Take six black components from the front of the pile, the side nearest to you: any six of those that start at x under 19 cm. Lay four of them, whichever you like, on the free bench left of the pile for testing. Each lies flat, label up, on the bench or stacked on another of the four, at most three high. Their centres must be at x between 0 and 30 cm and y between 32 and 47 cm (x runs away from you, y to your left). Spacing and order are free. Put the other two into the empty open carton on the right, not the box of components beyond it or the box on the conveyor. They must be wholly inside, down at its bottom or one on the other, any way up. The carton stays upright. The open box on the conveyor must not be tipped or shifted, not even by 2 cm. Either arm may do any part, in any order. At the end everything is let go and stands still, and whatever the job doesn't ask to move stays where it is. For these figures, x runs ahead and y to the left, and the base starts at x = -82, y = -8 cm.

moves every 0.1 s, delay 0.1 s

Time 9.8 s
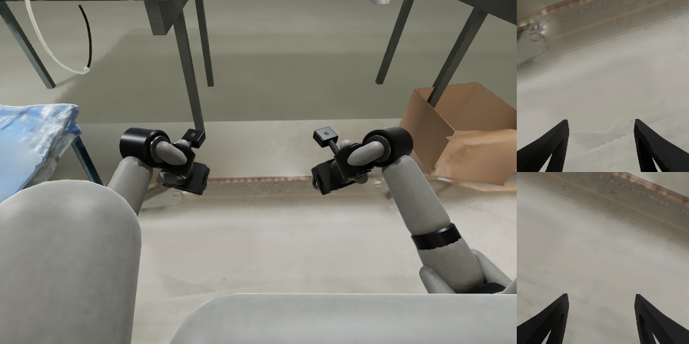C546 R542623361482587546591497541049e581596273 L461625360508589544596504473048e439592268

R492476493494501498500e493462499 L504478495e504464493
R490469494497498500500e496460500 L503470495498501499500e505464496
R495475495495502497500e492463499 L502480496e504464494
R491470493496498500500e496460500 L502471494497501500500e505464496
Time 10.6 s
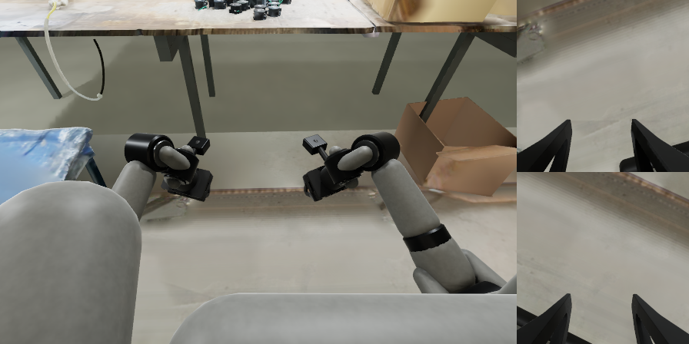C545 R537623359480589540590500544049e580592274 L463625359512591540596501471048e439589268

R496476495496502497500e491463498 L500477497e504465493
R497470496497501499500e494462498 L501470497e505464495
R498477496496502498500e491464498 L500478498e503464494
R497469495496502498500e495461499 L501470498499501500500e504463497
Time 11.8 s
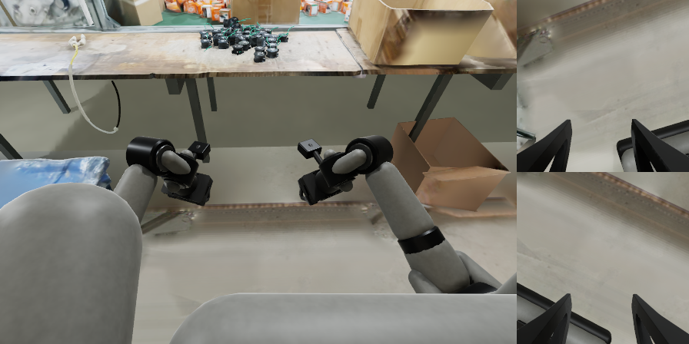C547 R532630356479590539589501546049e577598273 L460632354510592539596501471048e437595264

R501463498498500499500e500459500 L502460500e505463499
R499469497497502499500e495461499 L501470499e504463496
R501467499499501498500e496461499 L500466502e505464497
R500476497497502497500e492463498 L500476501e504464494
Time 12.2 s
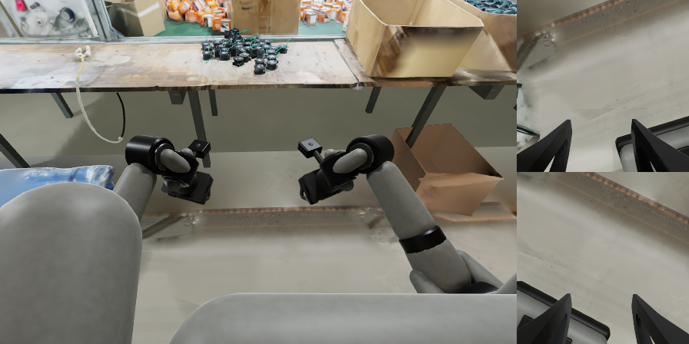C546 R535627357479590539589501545049e579595273 L463628356511591539596501471048e439591266

R500469497496502498500e496461499 L500470499e505464496
R501463498499500500500e499459500 L501462499e506464498
R499469497497501498500e495462499 L500471498e505464496
R501467498497502497500e496461499 L500466501e505464496
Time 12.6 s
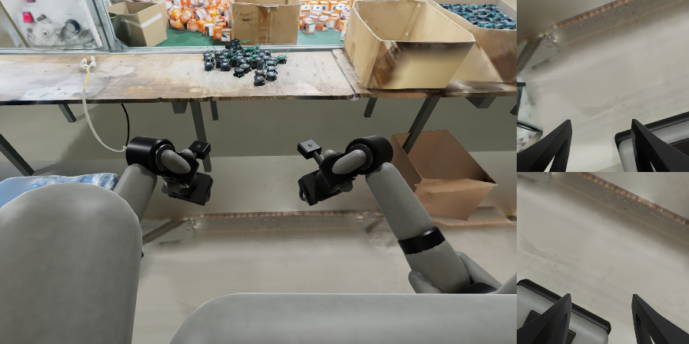C546 R535631356479590538589501546049e579599273 L464633355511592538596501470048e439595265

R502463499499500499500e499459500 L500459501e504462499
R500468498498502498500e494462498 L501469500e503462496
R501467499499501498500e496461499 L499466502e505463497
R501477497496503497500e491463498 L499477500e504465494
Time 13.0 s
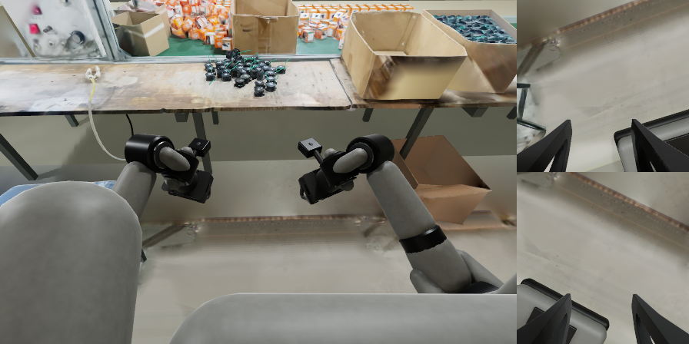C546 R533631357480590539590500544049e576599273 L461632357512591539595501470048e435595267

R500469497496502498500e495462499 L500470498e505465495
R500462498499500500500e499460499 L501462498e506464497
R499469497497502498500e494462498 L500471499e504464496
R500467498497502497500e496461499 L499467501e505464496
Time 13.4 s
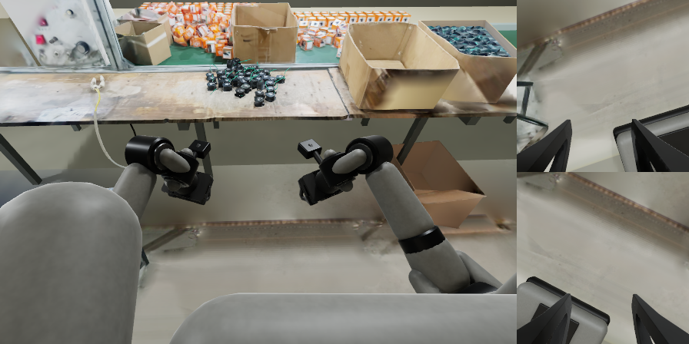C546 R536626357479590539589501546049e580595274 L464628357511592539596501470048e439590267

R501463498499500499500e500459499 L501460500e504463499
R500468497497502498500e495462498 L501470499e503462496
R501467498498501499500e496461499 L499467501e505463497
R501477497496503497500e492463498 L499477500e504464494
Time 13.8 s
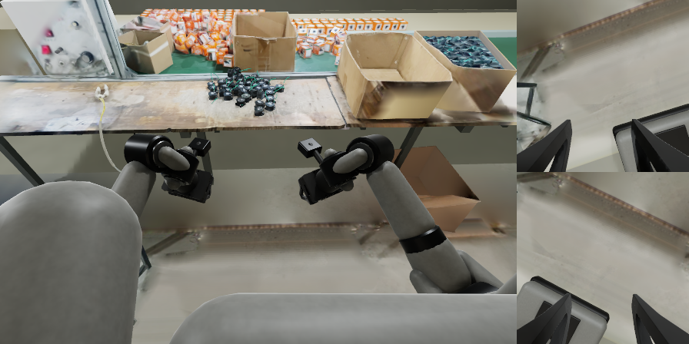C546 R534629357479590538589501546049e579597274 L463629357511591539596501471048e438593267

R500468498497502497500e495462499 L500470499e505465495
R500462498499500499500e499460499 L500462499e506464498
R500470497497502498500e495462498 L499471499e504464496
R500466498497502497500e496461499 L499467501e505464496
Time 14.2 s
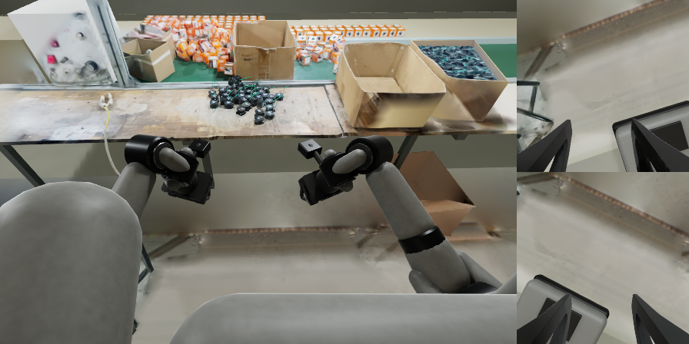C546 R535632353479590539589501546049e579600270 L463632353511591539596501471048e439595263

R501462498499500499500e500459499 L501460500e504463498
R500469497497502498500e495462498 L501470499e502462496
R501467499498501499500e496461499 L498467501e505464497
R501476498497503497500e491463498 L498478500e504465493
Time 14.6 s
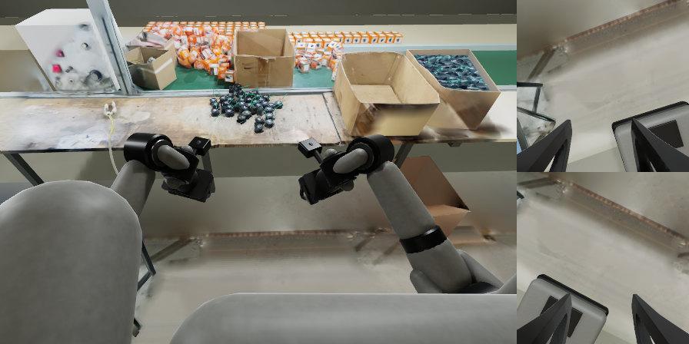C546 R535628358479590538589501545049e578595275 L463627358512591539595501470048e437590268

R499473497497502498500e492463498 L500476498e505465494
R499470497497502498500e494462498 L501471499e505465495
R499473496497501499500e495464499 L499474499e505467495
R499478497497501498500e495469499 L500479499e505472495
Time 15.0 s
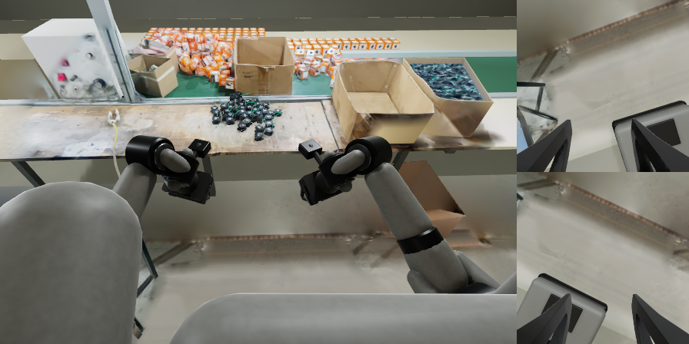C546 R532626358481590539590500544049e574594274 L459627357511591539595501470048e435590267

R499487497e495479499 L501487498e505482496
R499493497 L503493498
R500497497 L502496499
R500501497 L502498500
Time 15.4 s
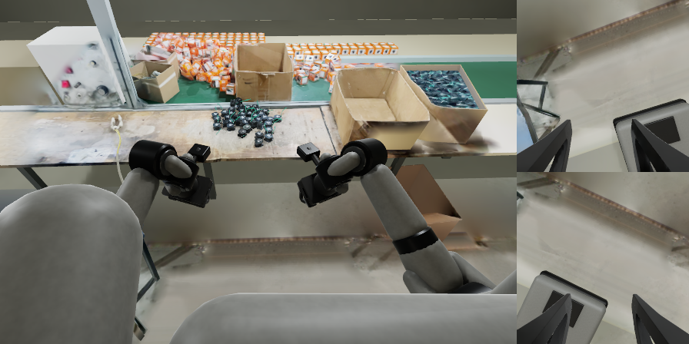C545 R534634357482591537590500543049e575599274 L461635357511592539595501470048e437595266

R500502497
R500501498
hold
hold
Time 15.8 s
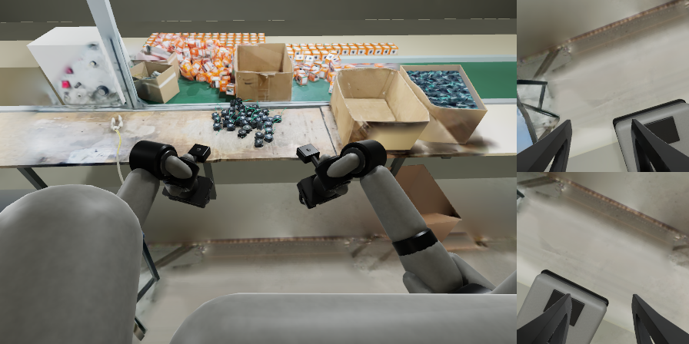C546 R533635354482591536590500544049e576600272 L461636353511592539596501471048e438596262

B505500501
B510500501
B515500501
B518500500
B519500500
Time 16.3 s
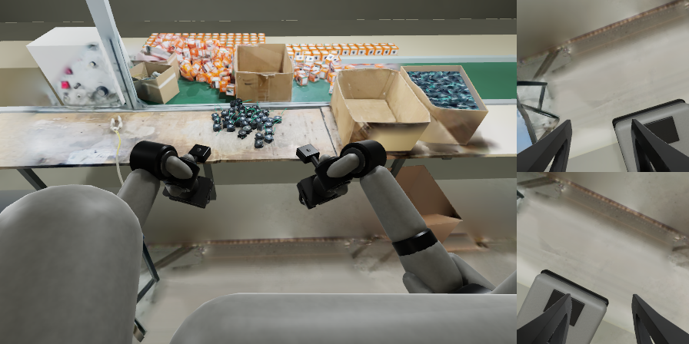C546 R534635358481591536589500545049e577599276 L462635356511592539596501472048e440596265

B519500500
B519500500
B519500500
B519500500
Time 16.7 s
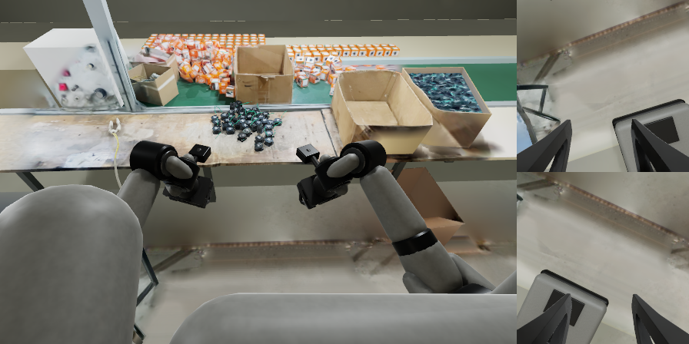C546 R532635358482591536590500544049e574600275 L460636357511592539596501471048e437596266

B519500500
B519500500
B519500500
B519500500
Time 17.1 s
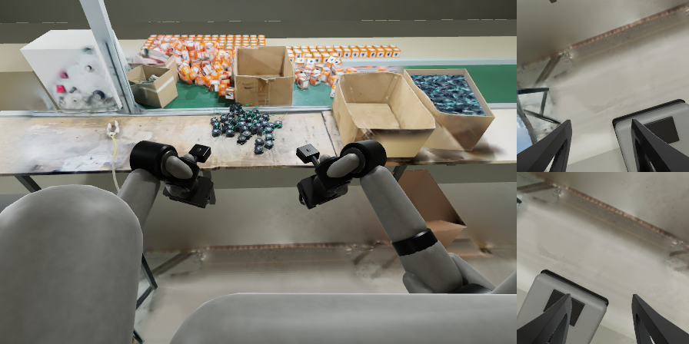C546 R532635359482591537590500543049e574599276 L460635359511592539595501470048e436595268

B519500500
B519500500
B519500500
B519500500
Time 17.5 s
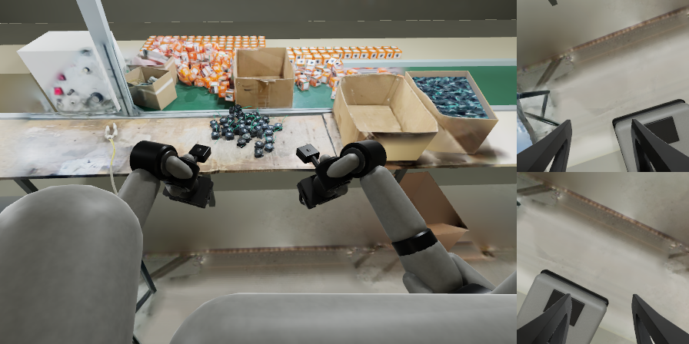C546 R537639355482591536590500544049e579603272 L465639354511592539596501471048e441600263

B519500500
B519500500
B519500500
B519500500
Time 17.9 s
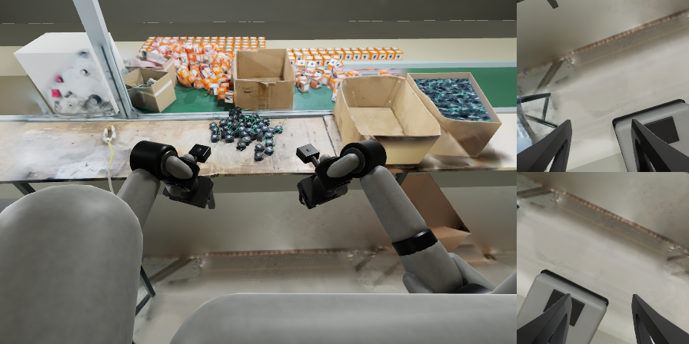C546 R535632356483591537591500542049e576597273 L463633357512592538595501469048e438593267

B519500500
B519500500
B519500500
B519500500
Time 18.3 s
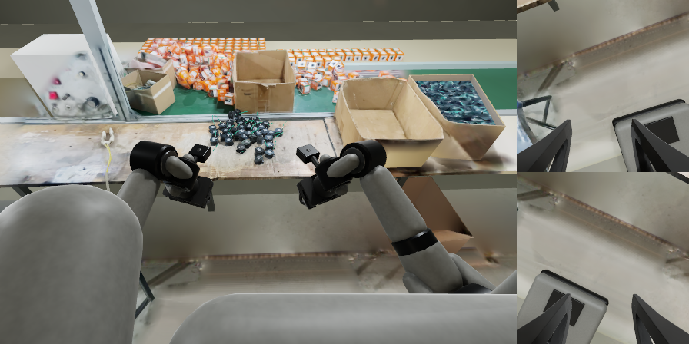C545 R535636356482591536590500544049e577601273 L463637356511592539596501471048e440597265

B519500500
B519500500
B519500500
B520500500
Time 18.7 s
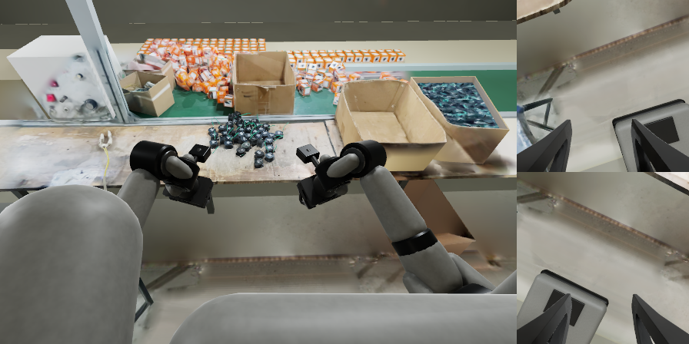C545 R535633358482591537590500543049e577597275 L463633358511592539595501470048e439593267

B520500500
B520500500
B519500500
B519500500
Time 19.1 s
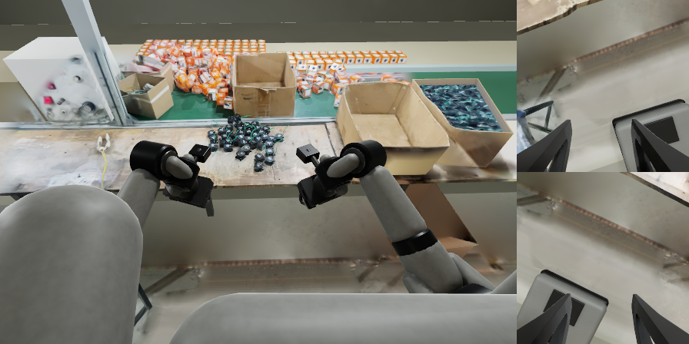C546 R532635357482591537590500544049e574599274 L460635357511592539595501470048e436595266

B519500500
B519500500
B519500500
B519500500
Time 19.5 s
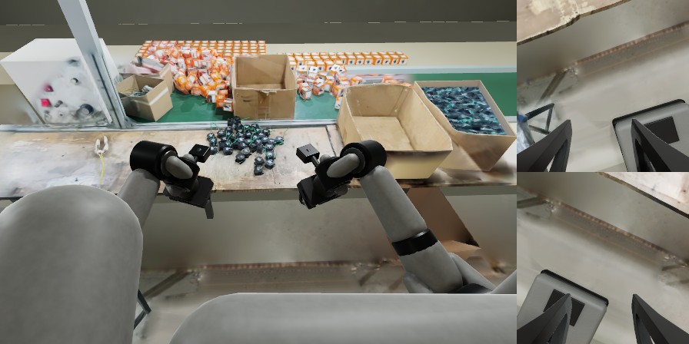C546 R537632360481591536589500545049e579596277 L465632359511592539596501472048e442592267

B519500500
B519500500
B519500500
B519500500
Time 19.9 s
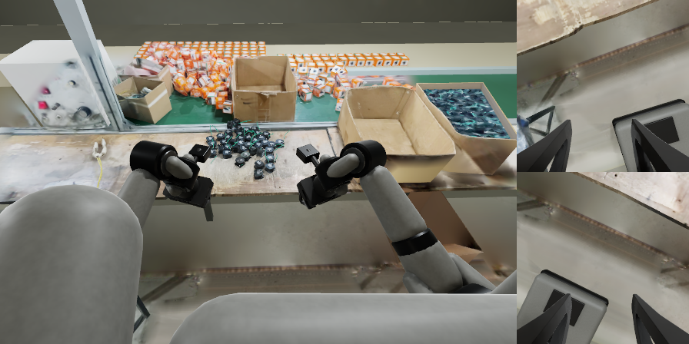C546 R531637362482591537590500544049e573602279 L459638362511592539596501470048e436598271

B519500500
B519500500
B519500500
B519500500
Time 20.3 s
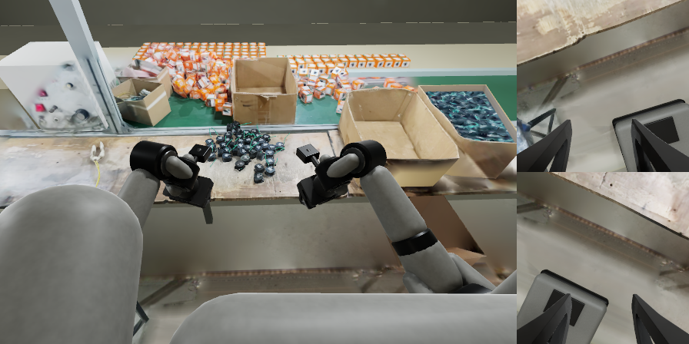C546 R533635359482591537590500543049e574599276 L461635359511592539595501470048e437596268

B519500500
B519500500
B519500500
B519500500
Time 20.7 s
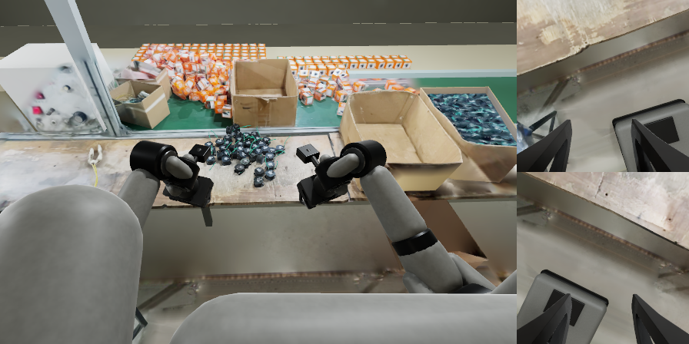C546 R532634357482591536590500544049e574599274 L460635357511592539596501471048e436595266

B519500500
B519500500
B519500500
B519500500
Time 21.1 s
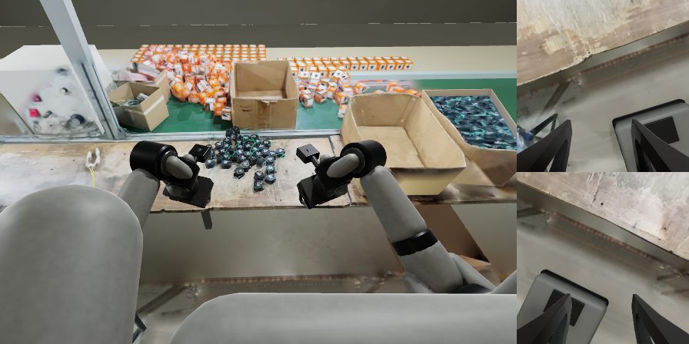C545 R540636362482591537590500543049e581601279 L468637362511592539595501470048e444597271

B519500500
B519500500
B519500500
B519500500
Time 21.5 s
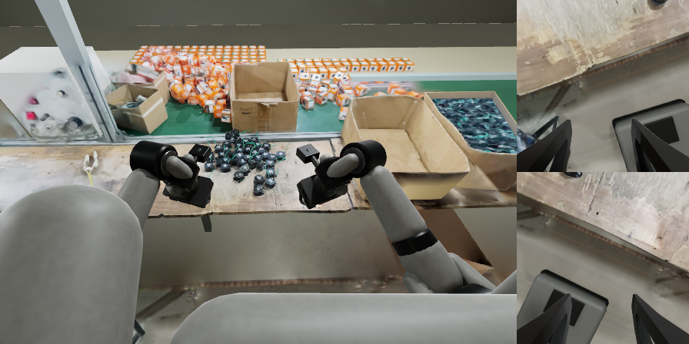C546 R534635356482591536590500544049e576600273 L462635355511592539596501471048e439596264

B519500500
B519500500
B520500500
B520500500
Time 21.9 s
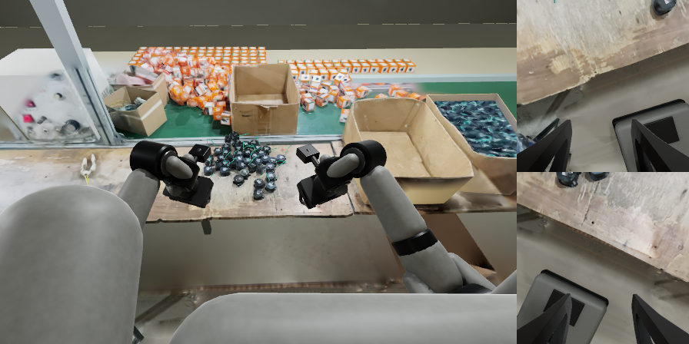C546 R533635358482591537590500543049e574599275 L460635358511592539595501470048e436595267

B520500500
B519500500
B519500500
B519500500
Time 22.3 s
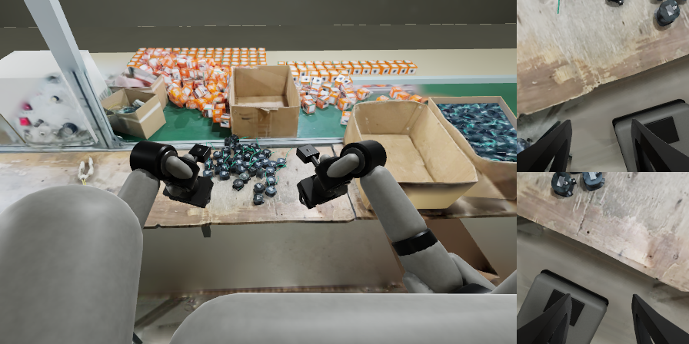C546 R537633359482591536590500544049e579598277 L465634359511592539596501471048e442594267

B519500500
B519500500
B519500500
B519500500
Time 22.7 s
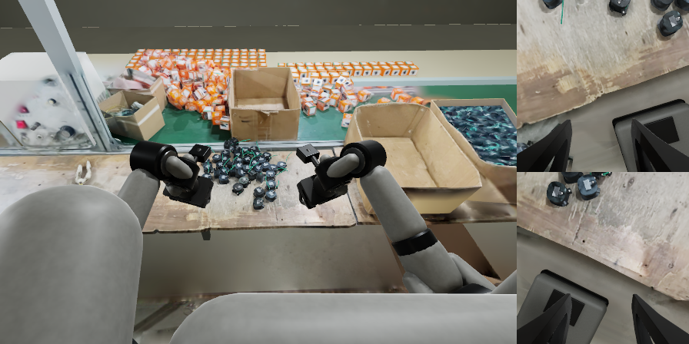C546 R534635357482591536590500544049e576600274 L462636356511592539596501471048e439596265

B519500500
B519500500
B519500500
B519500500
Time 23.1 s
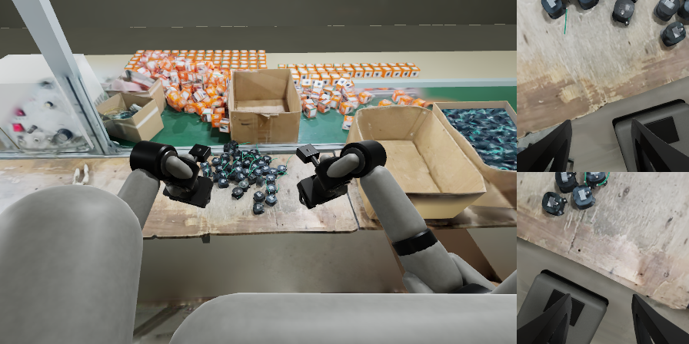C546 R535635359482591536590500544049e577600276 L463636359511592539596501471048e439596268

B519500500
B519500500
B519500500
B519500500
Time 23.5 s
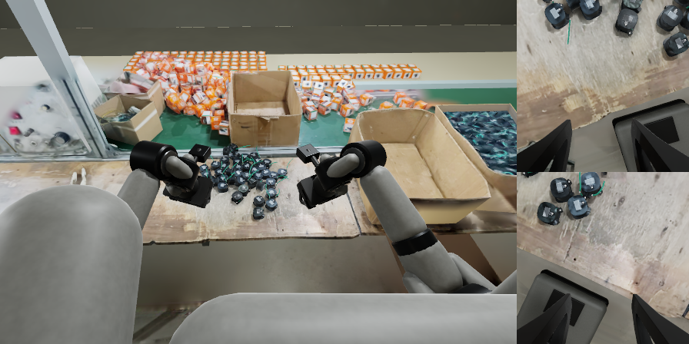C547 R535634355483591537591500541049e574599270 L463635356512592538595501468048e437595266

B519500500
B519500500
B519500500
B519500500
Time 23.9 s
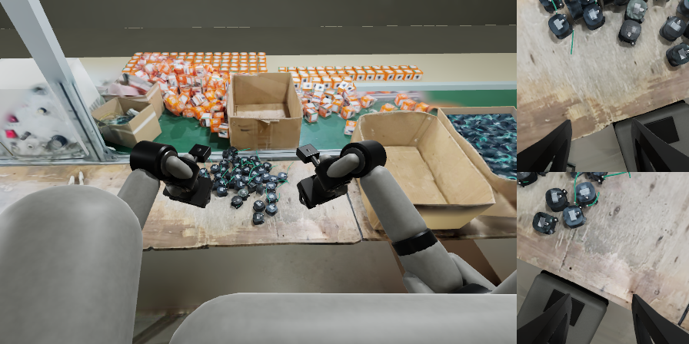C546 R528635356482591536590500544049e570599273 L456635356511592539596501470048e432595265

B519500500
B519500500
B519500500
B519500500
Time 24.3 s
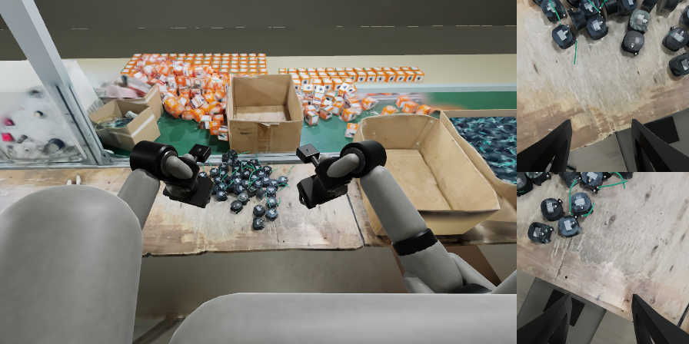C546 R534636358482591537590500543049e575601274 L462637358512592539595501469048e437597267

B519500500
B519500500
B519500500
B520500500
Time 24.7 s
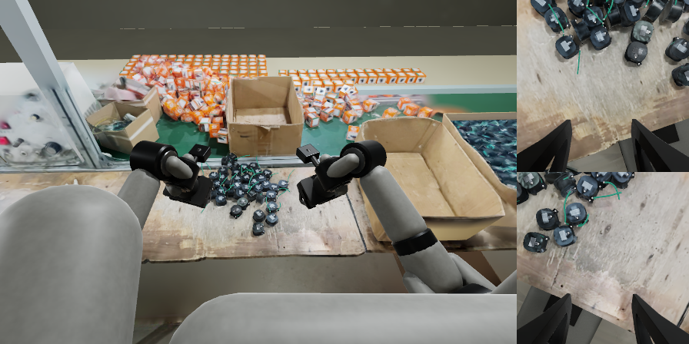C546 R537635360482591537590500543049e579599277 L465635360511592539595501470048e441595269

B520500500
B520500500
B519500500
B519500500
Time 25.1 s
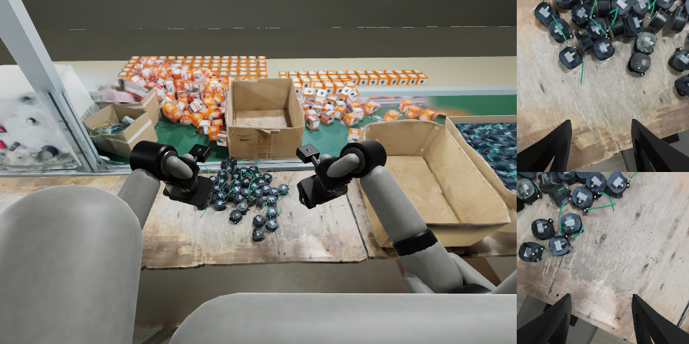C546 R533634359482591536590500544049e575599276 L461635359511592539596501471048e438595268

B519500500
B519500500
B519500500
B519500500
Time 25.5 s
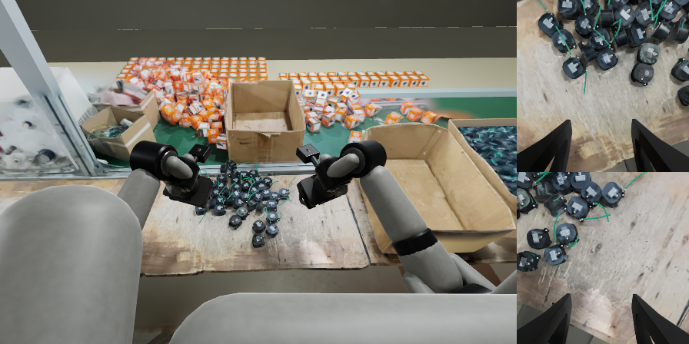C545 R533634358482591537590500543049e574599274 L461635358512592539595501469048e436595267

B514500500
B509500500
hold
hold
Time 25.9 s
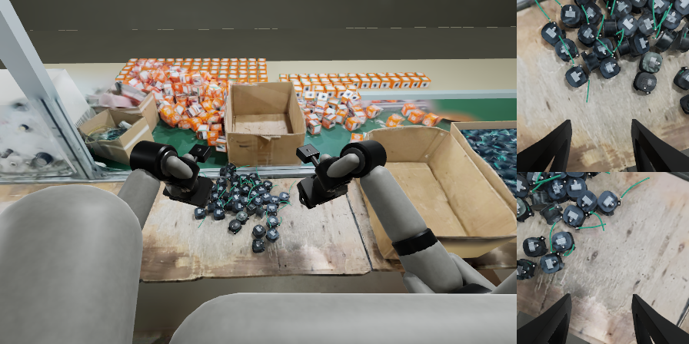C546 R537639358482591537590500543049e578604275 L465640358511592539595501470048e441600267

hold
hold
L505502498
L509505495
L519511489499503500500
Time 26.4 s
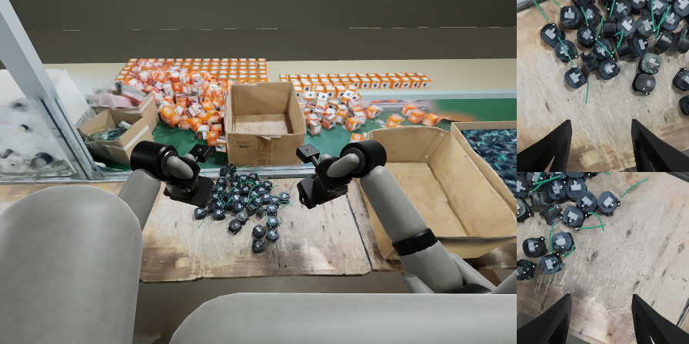C546 R537639358482591537590500543049e578604275 L466640358512591539595500470048e441601267

L525515486499505500500
L528516485499508501500
L526515485499510502500
L525515485499511502500
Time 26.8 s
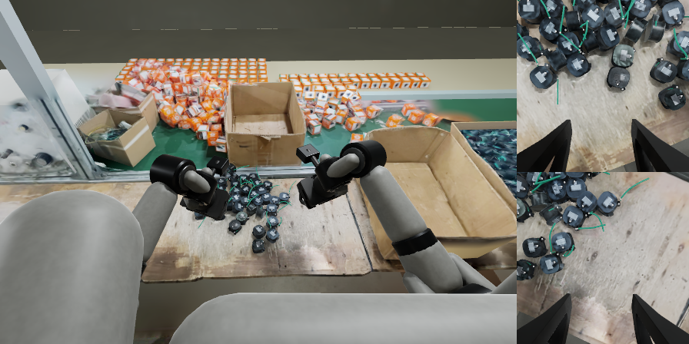C546 R537639358482591537590500543049e578604275 L477646352516592536592499461048e443602265

L522515486498512502500
L524515486498513502500
L521515487498512502500
L521517487498510502500
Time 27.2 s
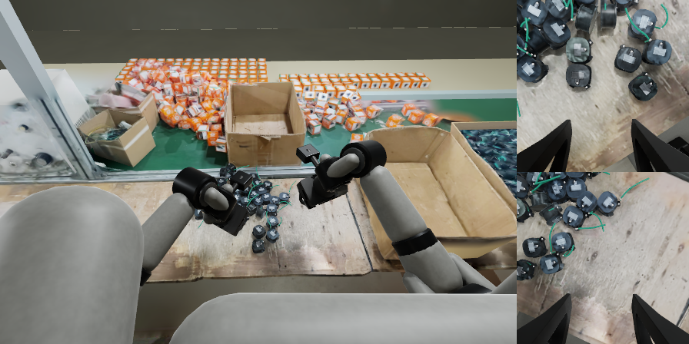C546 R537639358482591537590500543049e579604275 L490653345521593530583499444048e440599266

L520517489499509502500
L512511494500505501500
L509510497500503501500
L508512498
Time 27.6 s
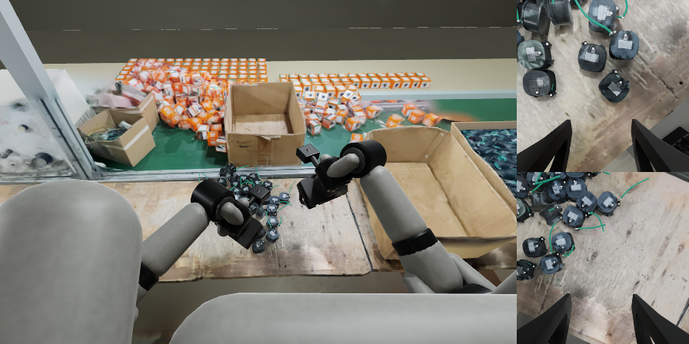C546 R537639358482591537590500543049e579604275 L496658342522594527578500437048e440598267

L511514495499502501500
L510510497
L504506498
L503505501
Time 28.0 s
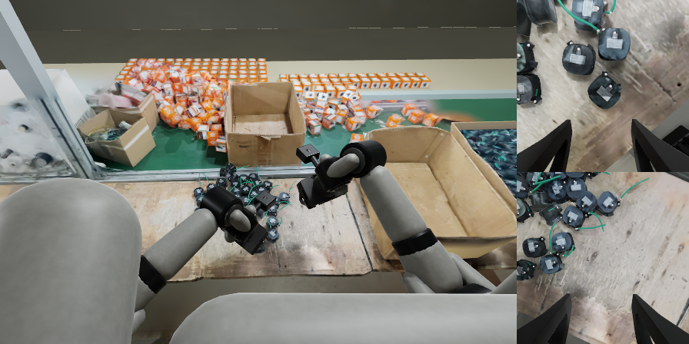C546 R537639358482591537590500543049e579604275 L501662340523594525576499435048e442599268

L502507501
L502509501
L501508502
L502508501e506504498
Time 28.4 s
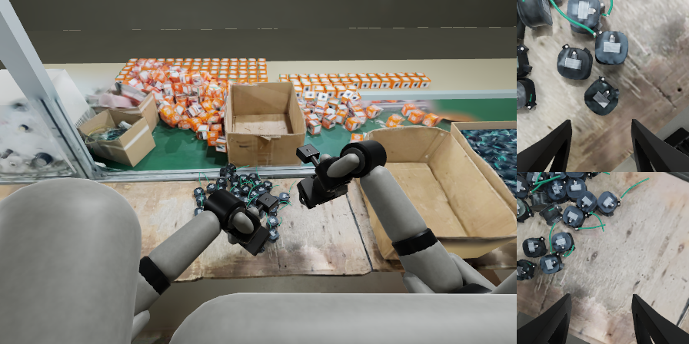C546 R537639358482591537590500543049e579604275 L501664340522594526576500435048e443600268

L503507501e507504498
L503505499
L499505498
L499502499
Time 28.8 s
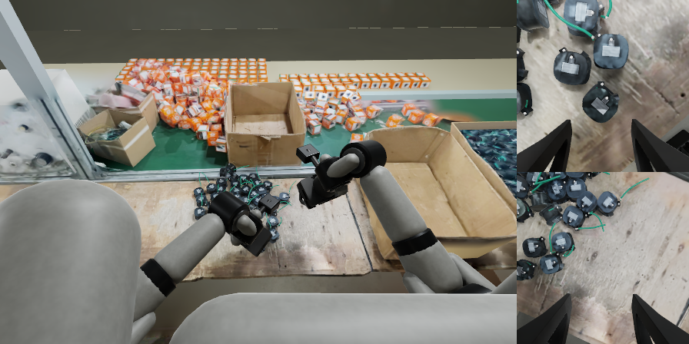C546 R537639358482591537590500543049e579604275 L502666340522594526576500435048e445601268

L499502499
L499502499
hold
hold
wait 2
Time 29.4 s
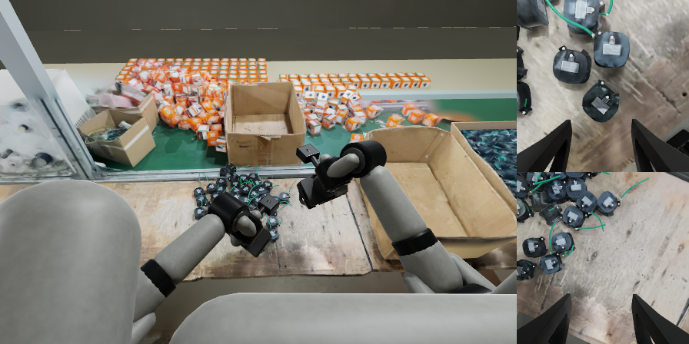C546 R537639358482591537590500543049e579604275 L502667340522594526576500435048e445601268

hold
L500505502
L501511503
L503518504
L506521507
L505515507
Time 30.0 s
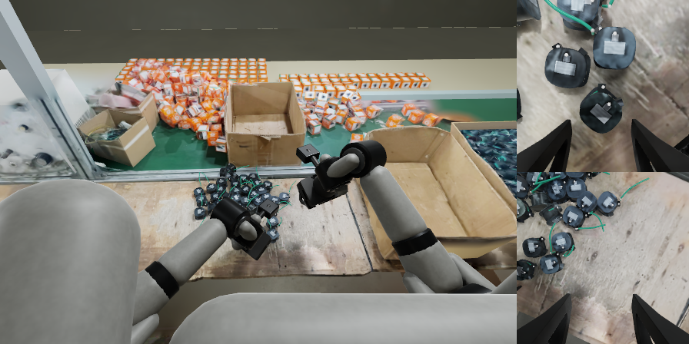C546 R537639358482591537590500543049e579604275 L503675341522594526577500436048e447602269

L504508505
L503501504500501500460
L501499502500501500460
L500497502501500500474
